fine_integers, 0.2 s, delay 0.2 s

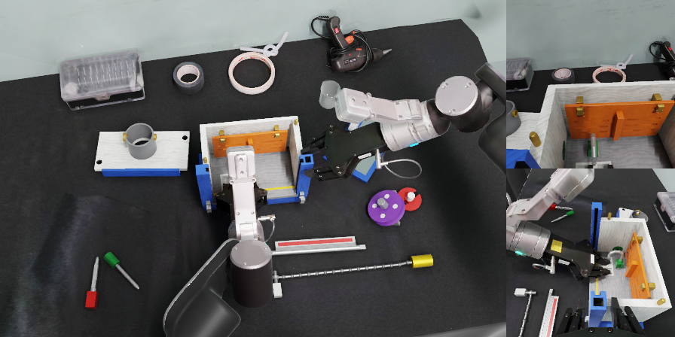R 509 -93 169, 3 84 -54, 100 -3 0, 30. L 540 30 55, 86 -2 -50, -2 -100 0, 15. Camera 88 58 1110, 41 -6 -91, -14 -99 0
50867,-9348,16942,-16478,-15960,-8945,2982,53969,3020,5524,27147,-328,15576,1458

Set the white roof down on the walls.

50927,-10935,18091,-16486,-15942,-8988,2984,52646,2992,6752,27183,-348,15588,1392
